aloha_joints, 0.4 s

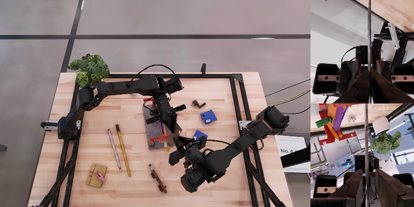R joints 35 106 80 -53 69 -81, -72 -69 216, 73 58 -35, -49 81 33, 12. L joints 15 129 114 -53 66 -135, -41 -56 225, -85 -37 -37, 49 -81 -32, 2. Camera -303 8 1029, 43 1 -90, 1 -100 -1
[0.256, 2.255, 1.996, -0.926, 1.150, -2.361, 0.02, 0.613, 1.850, 1.393, -0.933, 1.197, -1.406, 0.15]

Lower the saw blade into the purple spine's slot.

[0.256, 2.255, 1.996, -0.926, 1.150, -2.361, 0.00, 0.649, 1.866, 1.437, -1.053, 1.202, -1.309, 0.16]
